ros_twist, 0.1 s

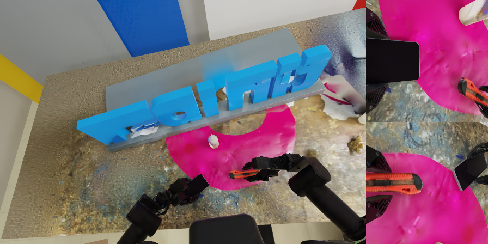R 319 -115 33, 0 64 -77, 100 1 0, 37. L 273 151 21, 29 -50 -82, -87 -50 0, 74. Camera 146 -40 1091, 42 19 -89, -5 -97 -23

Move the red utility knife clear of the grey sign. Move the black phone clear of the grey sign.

right_twist: {linear: {x: 0.001, y: 0.000, z: -0.033}, angular: {x: 0.00, y: 0.00, z: 0.00}}
right_gripper: {position: 0.000}
left_twist: {linear: {x: 0.001, y: 0.001, z: -0.034}, angular: {x: 0.00, y: 0.00, z: 0.00}}
left_gripper: {position: 0.033}
